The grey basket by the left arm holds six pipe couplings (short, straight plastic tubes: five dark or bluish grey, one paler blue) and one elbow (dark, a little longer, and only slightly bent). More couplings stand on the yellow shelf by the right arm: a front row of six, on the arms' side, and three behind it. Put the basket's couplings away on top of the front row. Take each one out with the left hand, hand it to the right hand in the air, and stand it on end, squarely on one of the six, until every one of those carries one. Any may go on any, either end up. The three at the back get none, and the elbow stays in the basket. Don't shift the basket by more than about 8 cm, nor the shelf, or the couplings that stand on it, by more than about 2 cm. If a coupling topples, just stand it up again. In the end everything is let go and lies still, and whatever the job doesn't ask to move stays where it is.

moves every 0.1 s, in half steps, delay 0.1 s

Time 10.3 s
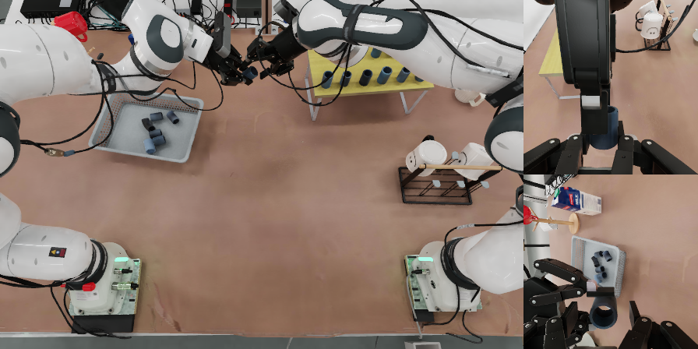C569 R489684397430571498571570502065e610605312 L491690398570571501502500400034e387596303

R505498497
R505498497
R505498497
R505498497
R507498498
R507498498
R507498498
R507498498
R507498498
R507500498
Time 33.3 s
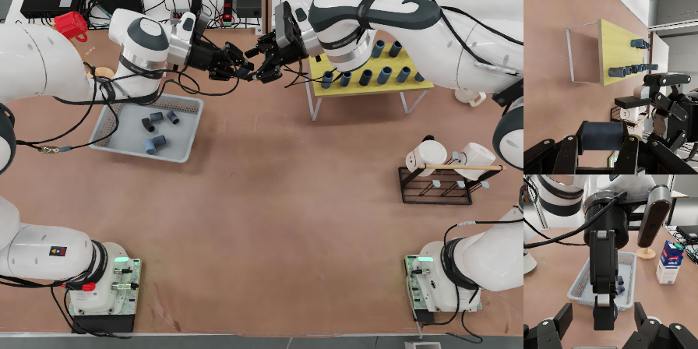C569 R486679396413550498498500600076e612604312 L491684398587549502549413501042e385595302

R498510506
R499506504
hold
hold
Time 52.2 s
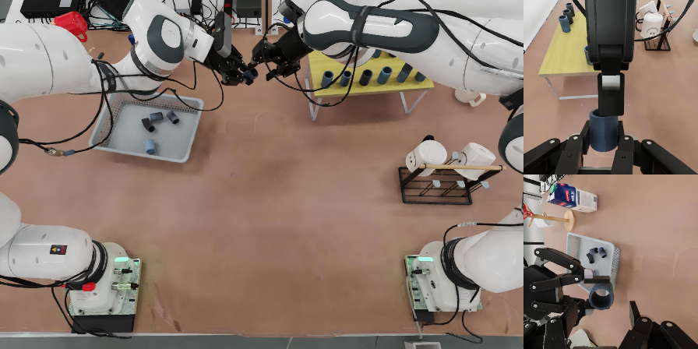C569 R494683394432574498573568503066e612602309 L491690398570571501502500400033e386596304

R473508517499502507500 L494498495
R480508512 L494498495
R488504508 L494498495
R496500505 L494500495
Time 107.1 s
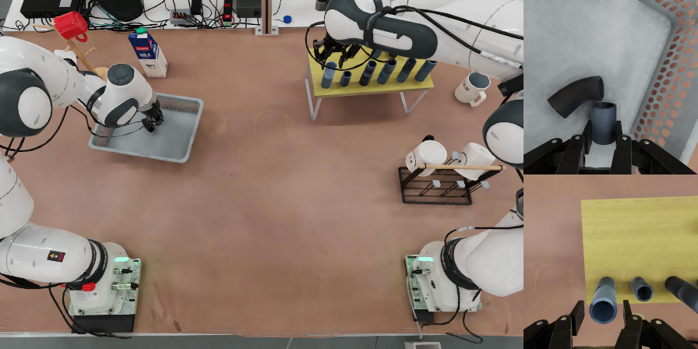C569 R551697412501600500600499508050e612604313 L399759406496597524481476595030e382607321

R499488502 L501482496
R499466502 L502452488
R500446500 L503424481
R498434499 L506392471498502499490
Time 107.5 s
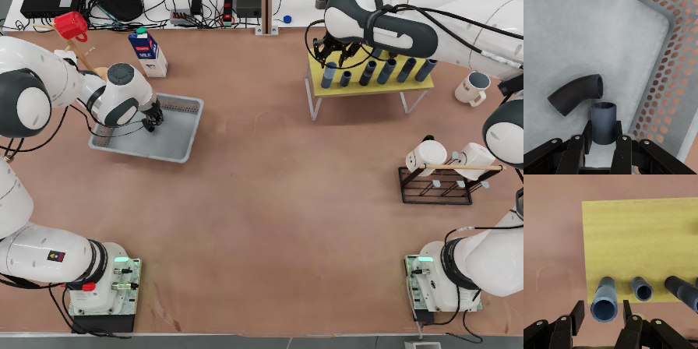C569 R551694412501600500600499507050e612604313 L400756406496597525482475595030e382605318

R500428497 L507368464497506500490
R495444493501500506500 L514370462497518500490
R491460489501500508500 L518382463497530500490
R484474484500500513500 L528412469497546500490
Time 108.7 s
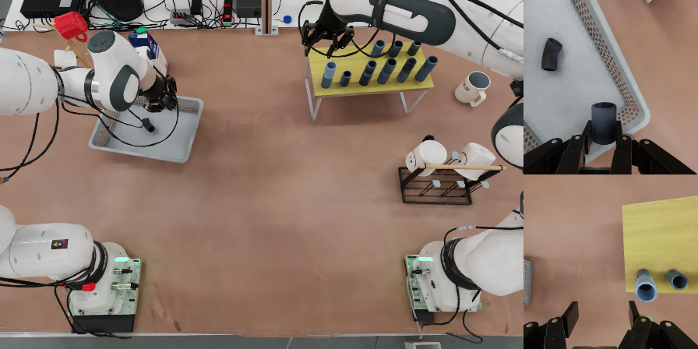C569 R536682409480598498598520504065e614602310 L423726398519597517565475572030e380593297

R456480466503498528500 L607432509519600490490
R457482467501500530500 L606432510523600488490
R459482468501500530500 L608432512524598486490
R459482468503500528500 L608430512530598486490
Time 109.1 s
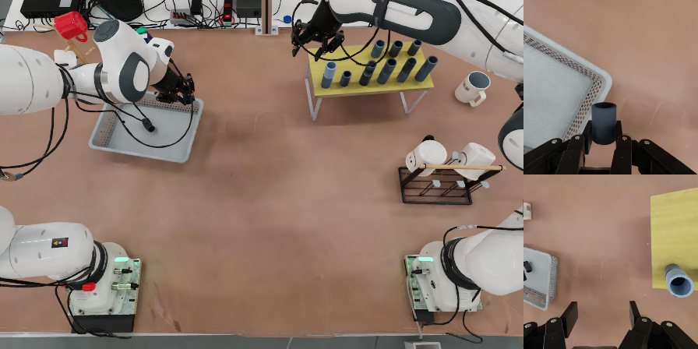C569 R525679406464593497593536503065e615601308 L442716397533594513592466518030e381592296

R460482469503500528500 L609430513531596484490
R459482468503500528500 L611432514535596483490
R459482468504500529500 L612434516537594481490
R462484471505500528500 L612436518541592479490
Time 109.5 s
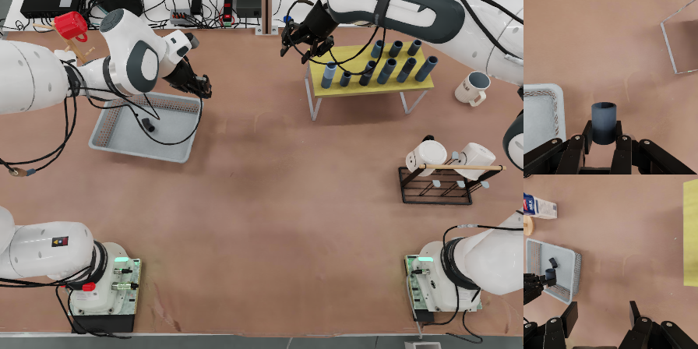C569 R516677402451587496587549502065e615600307 L457707396543590509585463463030e383592295

R466484472504500527500 L614440520543592476490
R473486473504502524500 L607444522545588475490
R478486476504502524500 L601448522546586473490
R484488479505502522500 L592452524545578475490
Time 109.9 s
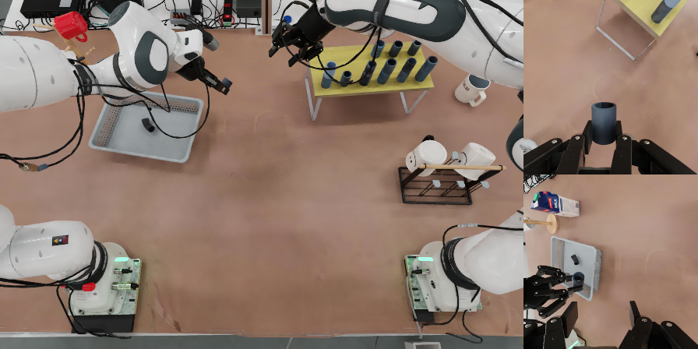C569 R508675399440580496580560501065e615599306 L473699395554584506553472420030e383593297

R488490480505502519500 L583454525542570475490
R491496482504502517500 L575456526538558477490
R490500484504502514500 L568458525535550477490
R486512486505502509500 L558462525528540479490
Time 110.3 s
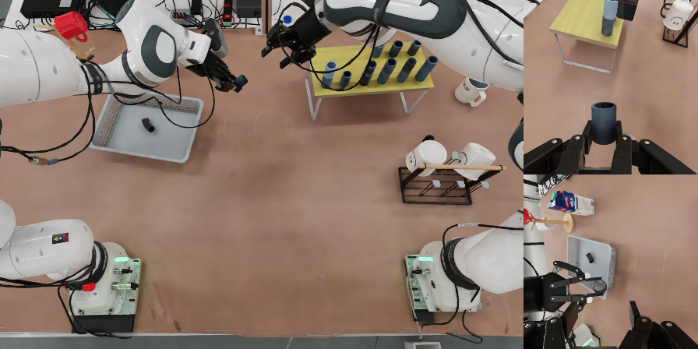C569 R503674397433574496574567500065e615599306 L482695395562579504523487404030e382594301

R481522489506502508500 L550466524524532481490
R474538494506502505500 L539472525517522483490
R466550497506500502500 L531474526511514483490
R465554502506500502500 L519478527506506487490
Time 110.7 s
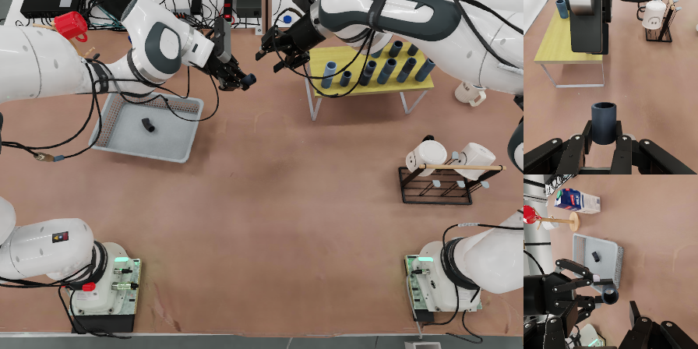C569 R498676395430572496572570500065e614600307 L489692395566575501503500400030e382595304

R462554505506500502500 L514482527502502488490
R467542509506500502500 L511482527501498490490
R473530511506502502500 L512484526498498490490
R480518512506502502500 L512484526498496490490
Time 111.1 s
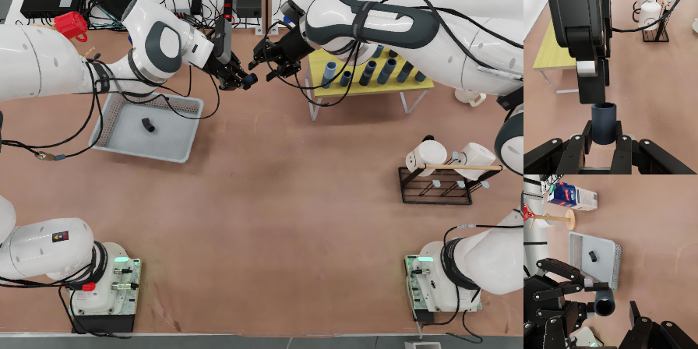C569 R493684394431572496572569500065e611603309 L489692395567574502501501400030e381596305

R487510513506502502500 L510486522498498490490
R494504510506500502500 L507492516498498493490
R497500510506500502500 L504498508
R499500510506500502500
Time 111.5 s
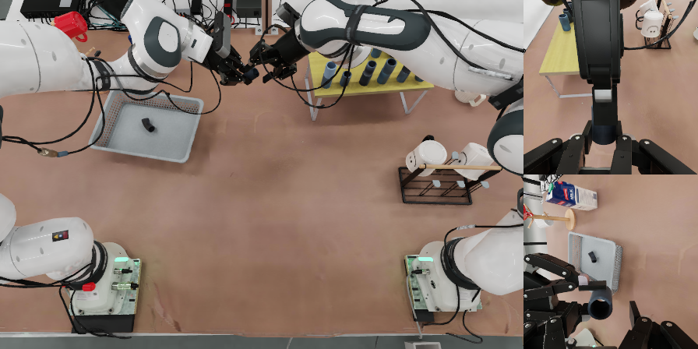C569 R492685395430572496572570500065e610604310 L490690398570572502502500400030e380597307

R501500508506500502500 L501500496
R501502508506500502500 L499498494
R501502506 L499498494
R500502503 L497500497
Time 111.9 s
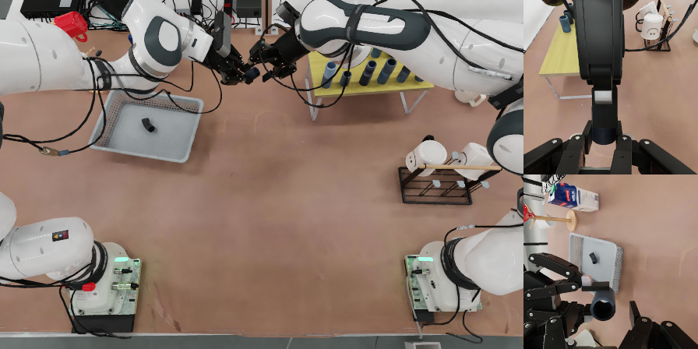C569 R491685396430571497571570501065e610604311 L491690398571571501502500400030e380597308

L496500499
L496500499
R504502498 L496500499
R506502499 L496500499
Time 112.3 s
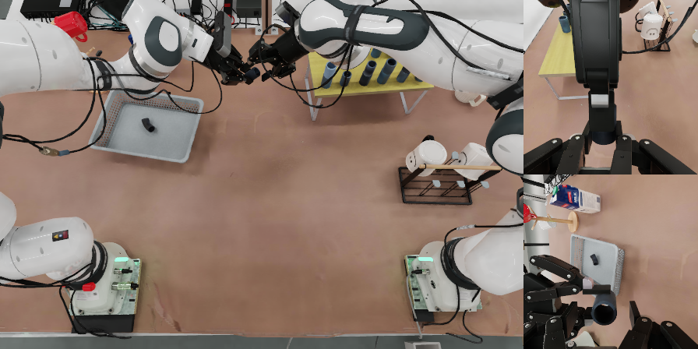C569 R491685396429571498571571502065e610604311 L491690398571571501502500400030e380597308

R504502498 L496500499
R504502498 L496500499
R503500497 L496500499
L496500499
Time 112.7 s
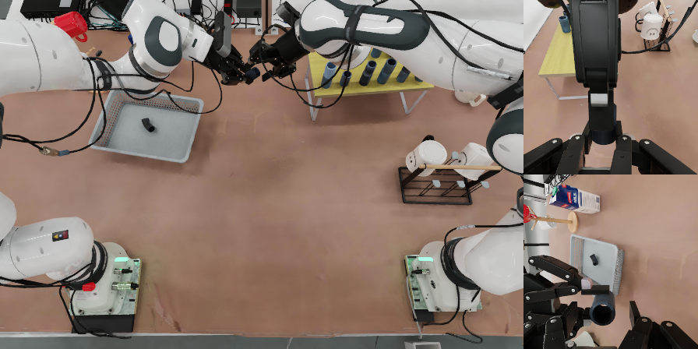C569 R491685396430571498571571501065e610604311 L491690398571571501502500400030e380597308

L496502499
L494504498
L495504496
L497504497
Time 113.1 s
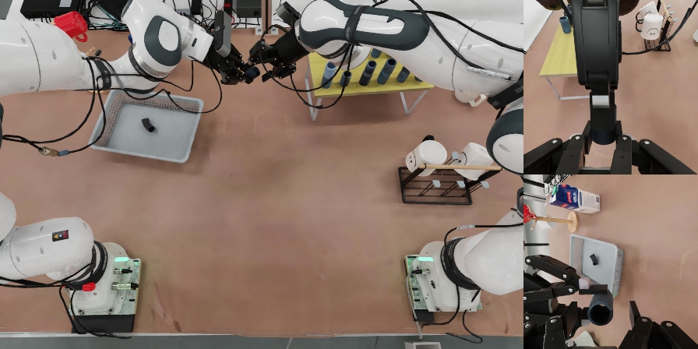C569 R491686396430571498571571501065e610604311 L491690398570571502502500400030e380597307

L498504499
hold
hold
hold
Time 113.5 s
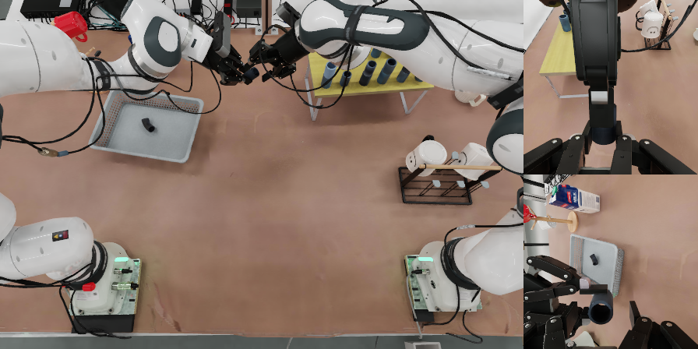C569 R491685396430571498571571501065e610604311 L490690398570571502502500400030e380597307

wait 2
R503498500500500500460
R503498500500500500460
R503500500500500500460
R501500498500500500460
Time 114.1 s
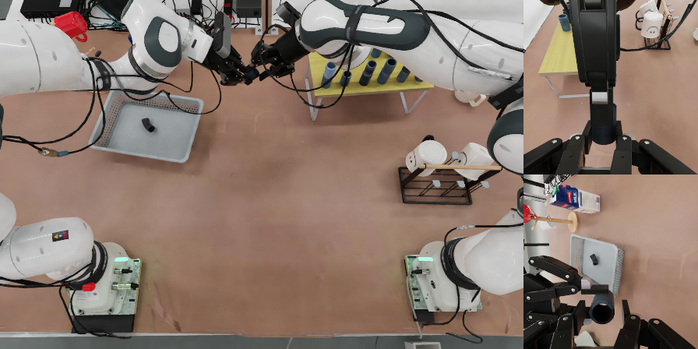C569 R491685396429571498571571501032e610604311 L490690398570572501502500400030e380597307

R501502498500500500469
R501502498500500500470
R500502500500500500471
R500502500500500500471
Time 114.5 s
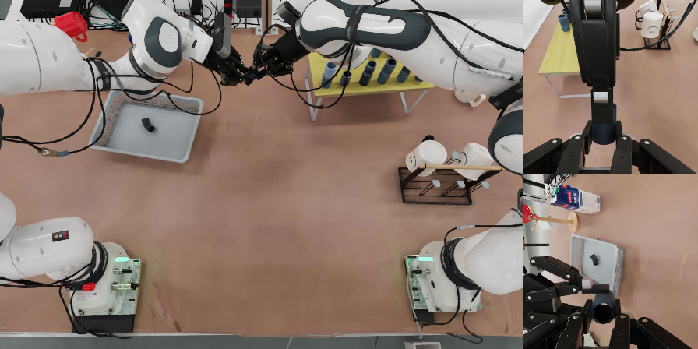C569 R491685396429571498571571501030e610604310 L490690398570572501502500400030e380597307

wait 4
L499498502500500500518
L499498502500500500518
L499498502500500500518
L500498500500500500512
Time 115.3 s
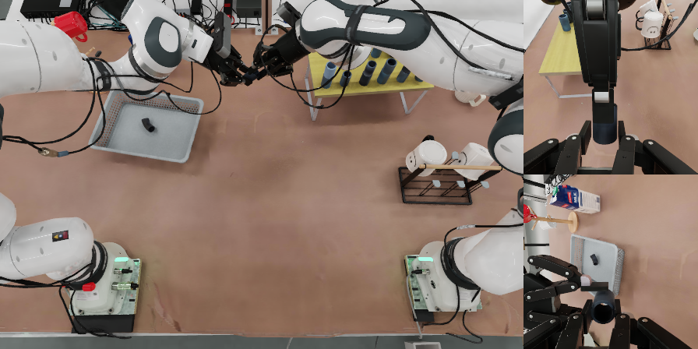C569 R492686395430571498571570501030e610604310 L490690398570572502502500400048e380597307

R499496502
R497494503 L503498497
R497494503 L503498497
R497494503 L503500497
R497494503 L504500495
R499496502 L504500495
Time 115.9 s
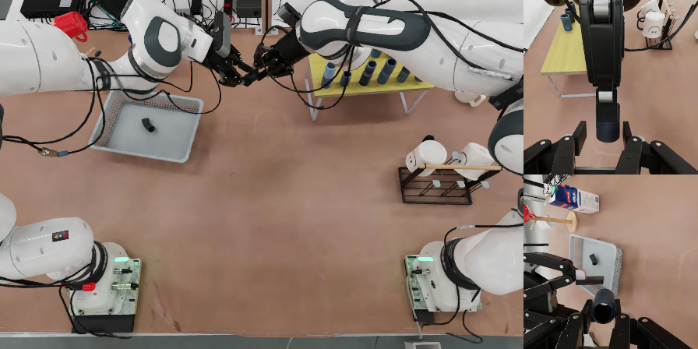C569 R492686395430571498571570501030e610604310 L490690399570572502503501400048e380597307

L503500497
R504498501 L495500496
R512496502 L488500498
R540492505499500494490 L464498496499502502500
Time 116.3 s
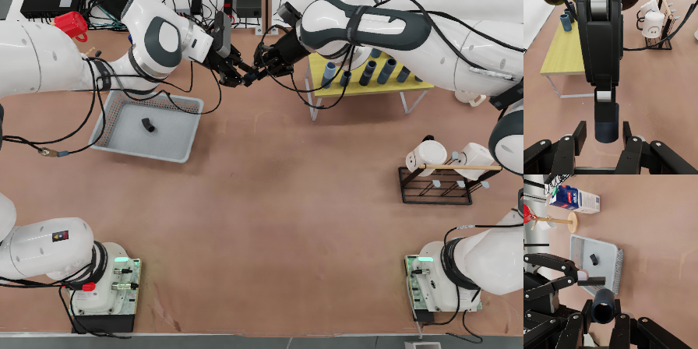C569 R492685396429571498571571501030e611603310 L490690398570572502502501400048e380597307

R566490505501500490490 L440496494499502504500
R614490510501498474490 L407492490498502514500
R656494516501496459490 L381488487501502524500
R691500524502496444490 L366484479501502533500
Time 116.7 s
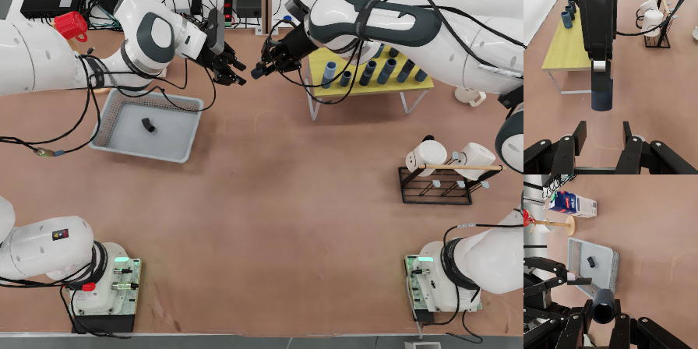C569 R503683399434575499575566503030e614601308 L483688399568573501502499400048e380595302

R707504530501498436490 L358480473502502541500
R712510534501498433490 L355480470501500545500
R709514537501500433490 L358480470501498548500
R700516542501500433490 L360480471500498547500
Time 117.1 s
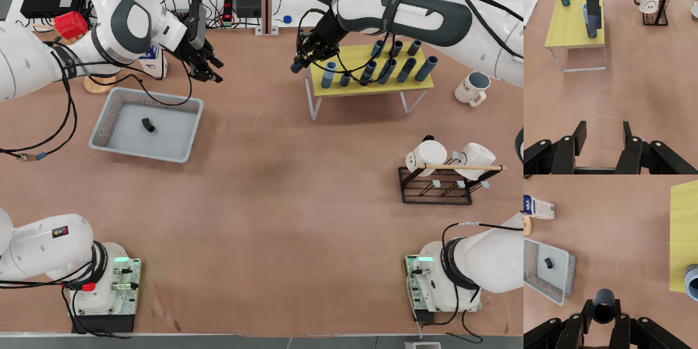C569 R533683405460592499591540507030e619598305 L465683396554584500501500400048e382591291

R691514545501500433490 L361482473500498547500
R662520544502500439490 L371486476500500544500
R636524540501500446490 L382490479499500541500
R592536533501502459490 L406496484499500533500
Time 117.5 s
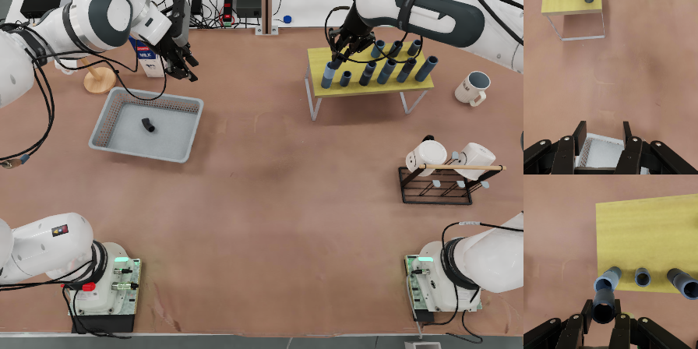C569 R559685409487599500599513509030e621597305 L449679393536593501501500400048e385589281

R562548529500502469490 L427498488498500527500
R536554522500504479490 L448504493499500520500
R523554519501504483490 L463506498500500513500
R516546518502504486490 L472508500498500509500
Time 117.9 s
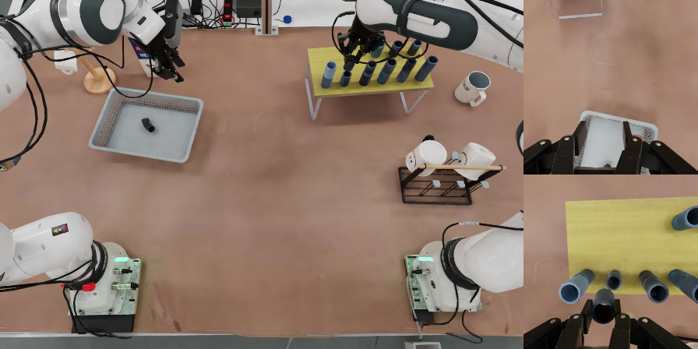C569 R564690411495600499599505510030e620598307 L443677392528596501502500400048e386588278

R514538517503504487490 L473508501499500507500
R513528516503504490490 L473508501499500507500
R511522515505504488490 L475508502499502507500
R513516513506504490490 L479508500498500506500
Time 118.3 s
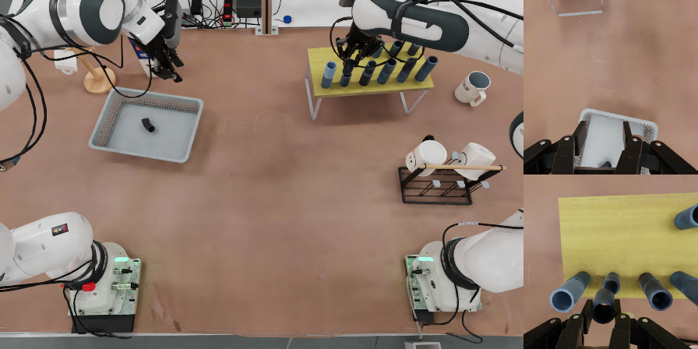C569 R565694411496600498599504509030e619599308 L441678392526596501502500400048e386588277

R514514512505504488490 L487506500
R514512512503504490490 L494504501
R514512512503504490490
R514512512503504490490
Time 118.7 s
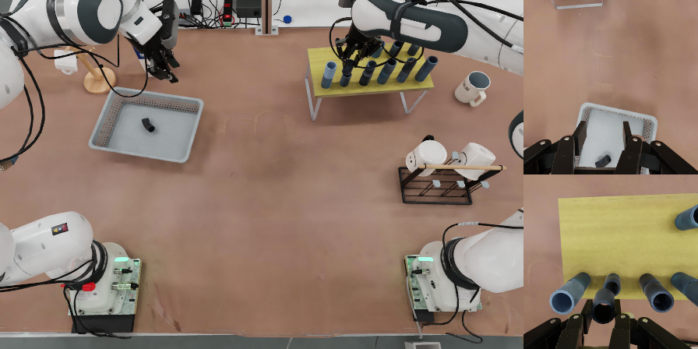C569 R565695412497600498600504509030e619600309 L439678392525597500502500400048e386588278

R511510509504502493490 L504502501
R506508508502502494490 L504502501
R503504505 L504502501
R502500504 L504502501
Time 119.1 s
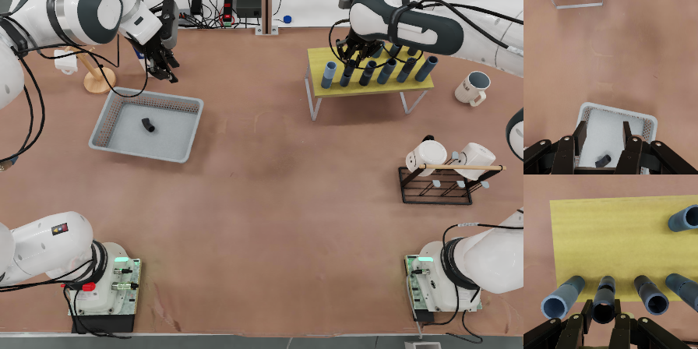C569 R566696412501600500600499508030e619600309 L438678392525597500502500400048e386588278

R500498503 L504502501
R500496503 L504502501
R499496502
R499496502
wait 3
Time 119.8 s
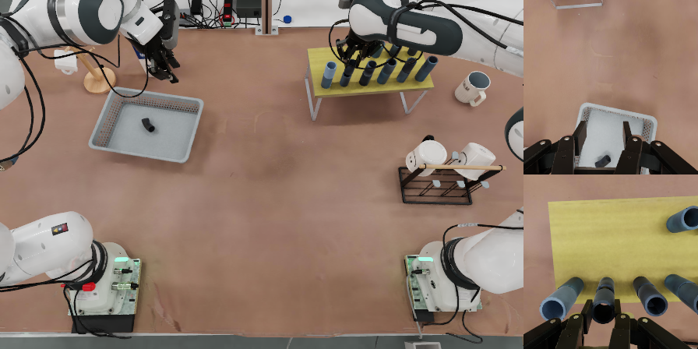C569 R566696413501600500600499507030e618600309 L439678391524597500502499400048e386588278

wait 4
L502496501
L502496501
R498502499 L502496501
R500502500500498497490
R499504502
R499508502499498494490
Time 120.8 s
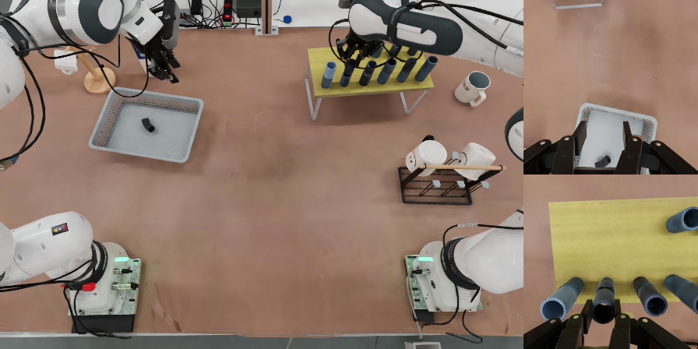C569 R567696413501600500600499508030e618600309 L439678392525597500502499400048e386588278

R496512502
R496516502
R496516502
R499514502
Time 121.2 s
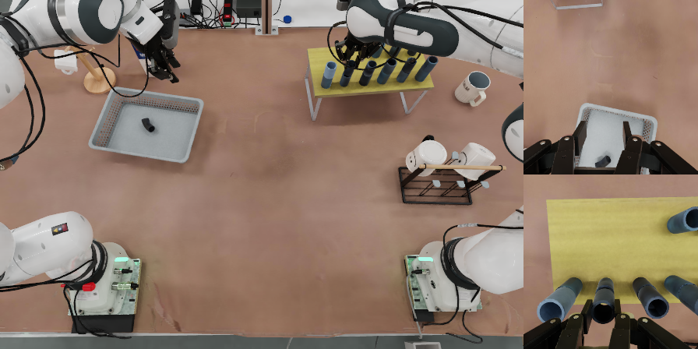C569 R566698413503600499600497509030e618601310 L439678392525597500502499400048e386588278

R497508503
R497504503
R497502503
R497502503
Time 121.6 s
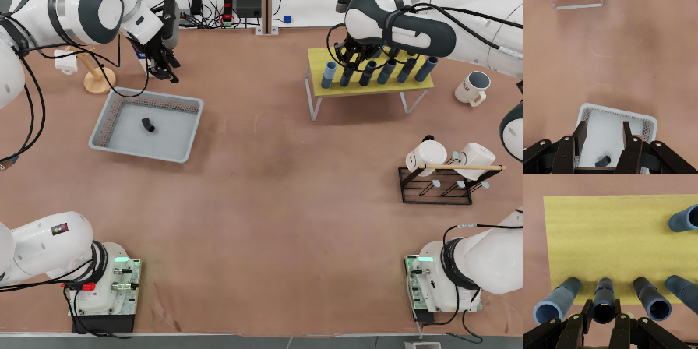C569 R566699413503600499600497509030e617601310 L439678392525597500502499400048e386588278

R497500503
R497502503
R497502503
R497502503
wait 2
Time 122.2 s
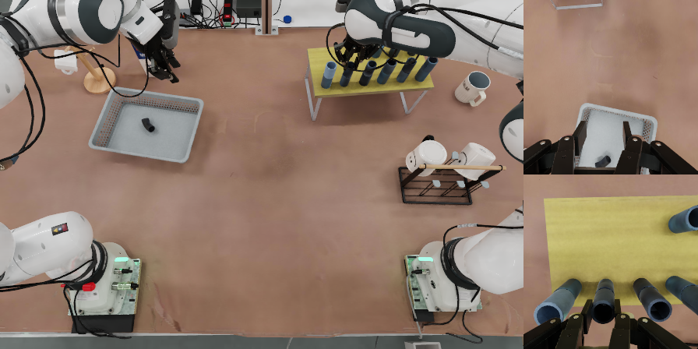C569 R566699413503600500600497508030e617601310 L439678392525597500502499400048e386588278

hold
hold
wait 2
R501500498500500500516
R501500498500500500516
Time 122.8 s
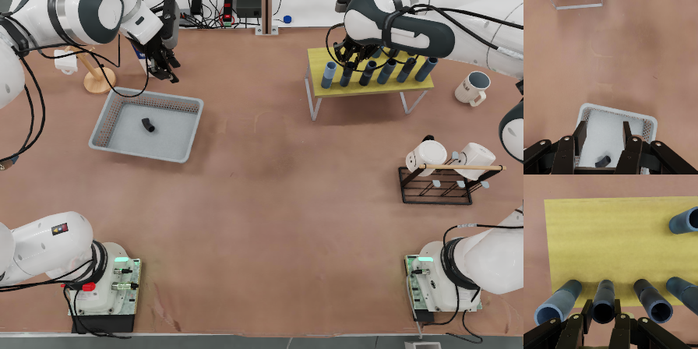C569 R566699413503600500600497508030e617601311 L439678392525597500502499400048e386588278

R501500498500500500516
R501500498500500500509
hold
hold
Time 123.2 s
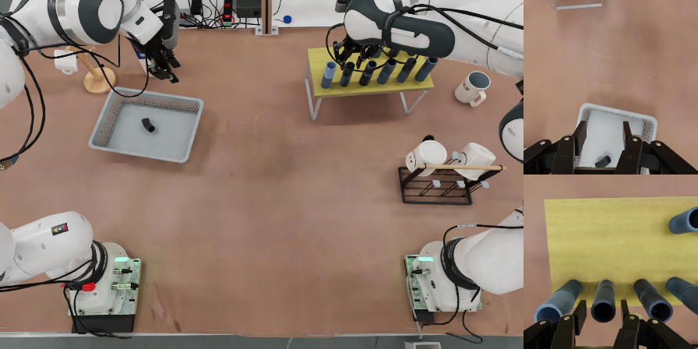C569 R566699413503600500600497508046e617601310 L439678392525597500502499400048e386588278

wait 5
R500490500
R500484500
R500462500
R500440500
R505420494
R509408489
R525406476499500502500
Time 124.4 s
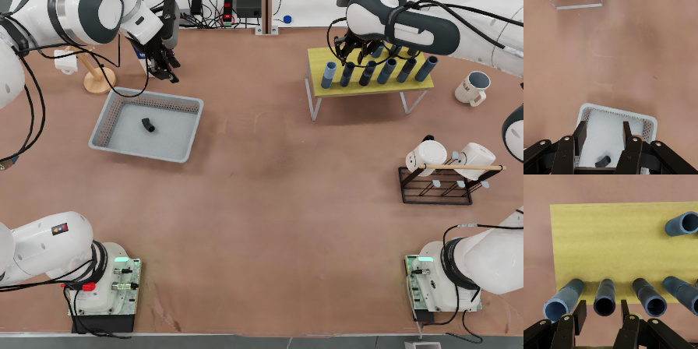C569 R566692414503600501600497508046e618600308 L439678392525597500502499400048e386588278

R538408467
R554410457
R563412446497500503500
R568418440496498505500
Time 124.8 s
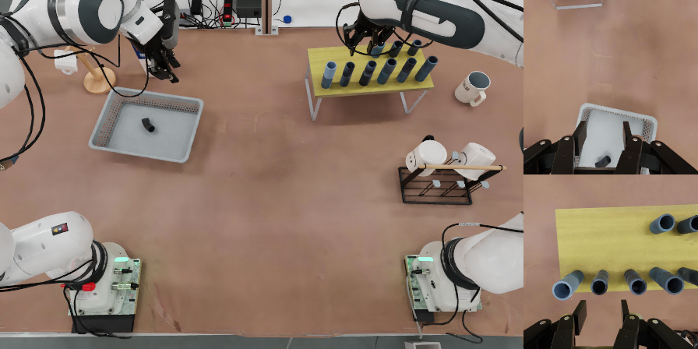C569 R570680411503600502600497507046e621597304 L439678392525597500502499400048e386588278

R567422436496496505500
R556438442496496505500
R541452451495496506500
R524472462493494505500
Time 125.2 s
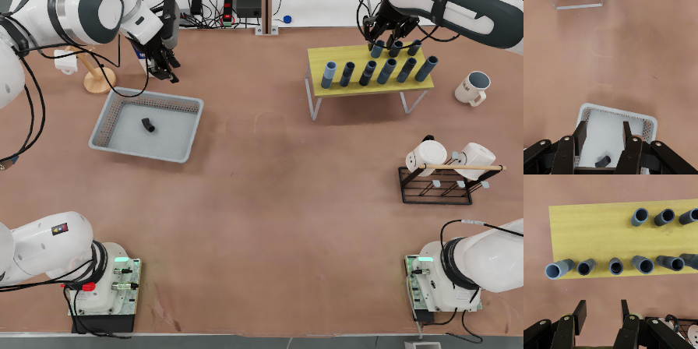C569 R579669405503600503600497506046e626592295 L439678392525597500502499400048e386588278

R512488473493494505500
R503496481493494505500
R500500487493496505500
R500498487495496506500
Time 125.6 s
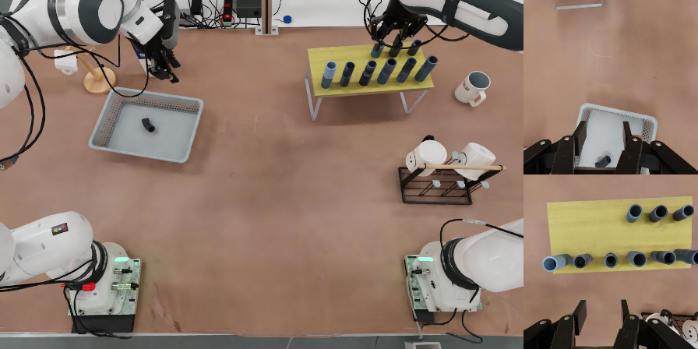C569 R581667403503600502600497506046e628591292 L439678392525597500502499400048e386588278

R499496489495496506500
R499496489495496506500
R498496490496498505500
R498496493
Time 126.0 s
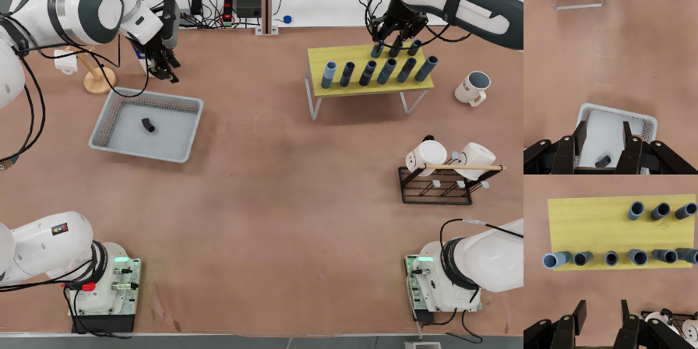C569 R581667402501600500600499508046e628591292 L439678392525597500502499400048e386588278

R498496496
R497496497
hold
hold
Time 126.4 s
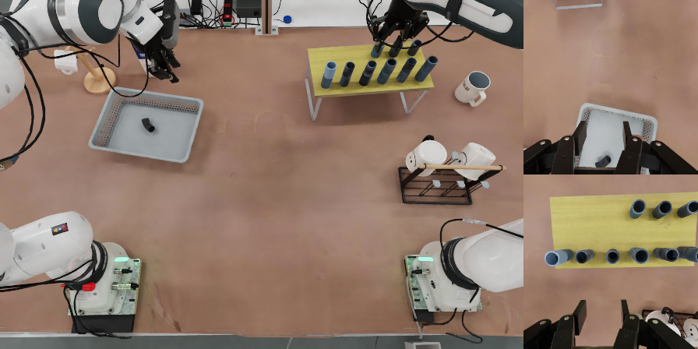C569 R581666401500600500600500508046e628591292 L439678392525597500502499400048e386588278

hold
hold
hold
hold
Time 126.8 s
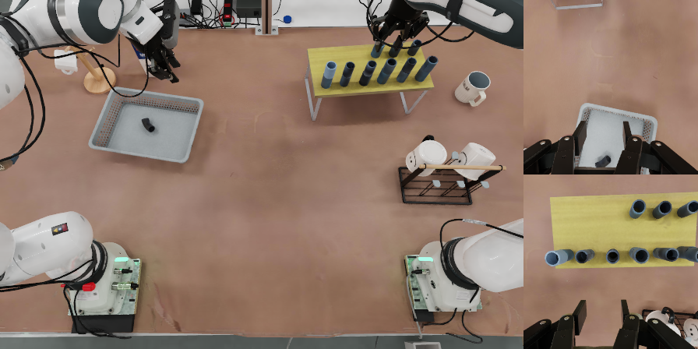C569 R581666401500600500600500508046e628591292 L439678392525597500502499400048e386588278

hold
hold
hold
hold
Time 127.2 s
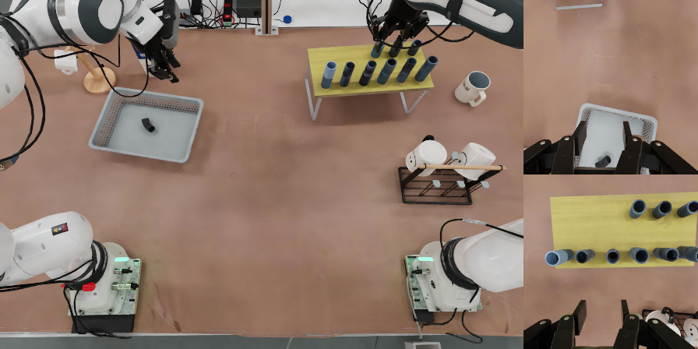C569 R581666401500600500600500508046e628591292 L439678392525597500502499400048e386588278

hold
hold
hold
hold
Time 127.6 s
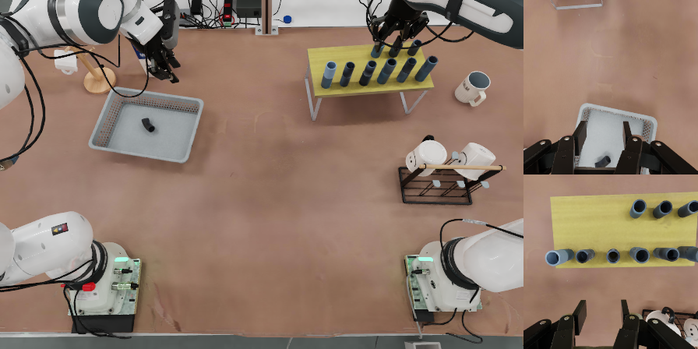C569 R581666401500600500600500508046e628591292 L439678392525597500502499400048e386588278

done
